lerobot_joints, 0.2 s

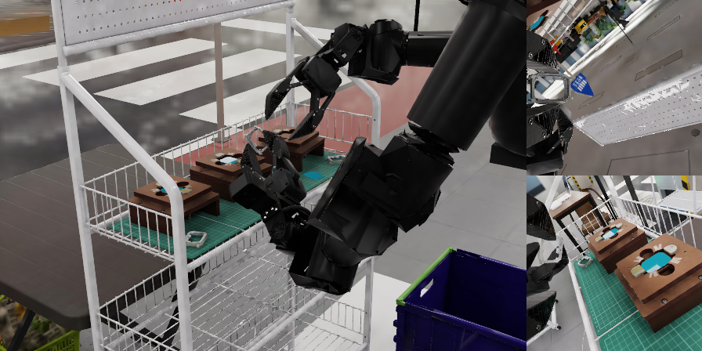R joints -35 -30 36 -71 -161 39 -57, 521 -44 192, 16 78 -60, -58 -42 -70, 60. L joints -21 24 -71 -63 102 -43 -48, 519 33 187, 71 -57 41, -66 -34 67, 36. Camera -200 1057 624, 53 -76 -38, -82 -57 0
{"right_j1.pos": -35.4, "right_j2.pos": -29.8, "right_j3.pos": 35.8, "right_j4.pos": -71.2, "right_j5.pos": -161.5, "right_j6.pos": 38.6, "right_j7.pos": -56.9, "right_grip.pos": 62, "left_j1.pos": -21.3, "left_j2.pos": 23.7, "left_j3.pos": -70.8, "left_j4.pos": -63.0, "left_j5.pos": 101.8, "left_j6.pos": -42.5, "left_j7.pos": -48.3, "left_grip.pos": 37}

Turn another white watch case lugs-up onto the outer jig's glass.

{"right_j1.pos": -33.2, "right_j2.pos": -36.5, "right_j3.pos": 35.4, "right_j4.pos": -82.8, "right_j5.pos": -153.9, "right_j6.pos": 30.1, "right_j7.pos": -61.3, "right_grip.pos": 62, "left_j1.pos": -26.2, "left_j2.pos": 32.5, "left_j3.pos": -77.5, "left_j4.pos": -77.0, "left_j5.pos": 91.3, "left_j6.pos": -40.9, "left_j7.pos": -21.4, "left_grip.pos": 27}
